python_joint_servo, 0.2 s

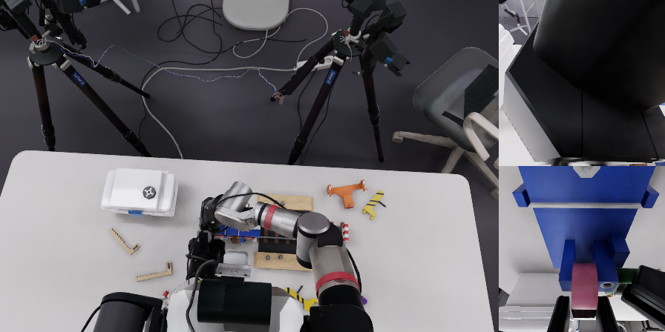R joints -76 -13 75 -60 107 -46 -119, 335 146 115, 1 46 -89, -100 1 0, 22. L joints 1 21 -44 -102 -67 43 2, 287 120 100, 87 -3 -50, -2 -100 4, 11. Camera 46 -34 1358, 37 2 -93, 5 -100 -1
right.servo_j([-1.323, -0.227, 1.303, -1.048, 1.871, -0.794, -2.077])
right.gripper.move(0.022)
left.servo_j([0.015, 0.366, -0.776, -1.778, -1.161, 0.754, 0.039])
left.gripper.move(0.011)

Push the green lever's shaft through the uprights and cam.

right.servo_j([-1.325, -0.227, 1.307, -1.048, 1.867, -0.792, -2.076])
right.gripper.move(0.014)
left.gripper.move(0.000)
